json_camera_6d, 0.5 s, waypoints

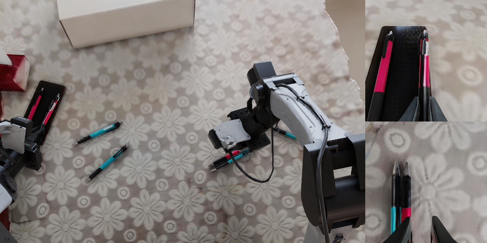R 115 59 938, -45 51 74, -48 -83 28, 19. L -358 26 956, 29 -62 73, 95 27 -15, 10. Camera 951, 0 -32 -95
{"right": {"position": [0.115, 0.059, 0.938], "rotation": [-0.757, 0.226, -0.613, -0.477, -0.832, 0.283], "gripper": 0.019}, "left": {"position": [-0.358, 0.026, 0.956], "rotation": [0.111, -0.738, -0.666, 0.951, 0.274, -0.145], "gripper": 0.010}}

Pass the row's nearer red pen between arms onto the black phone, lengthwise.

{"right": {"position": [0.121, 0.067, 0.945], "rotation": [-0.761, 0.237, -0.604, -0.481, -0.830, 0.281], "gripper": 0.019}, "left": {"position": [-0.377, 0.022, 0.969], "rotation": [0.135, -0.721, -0.680, 0.960, 0.264, -0.089], "gripper": 0.000}}
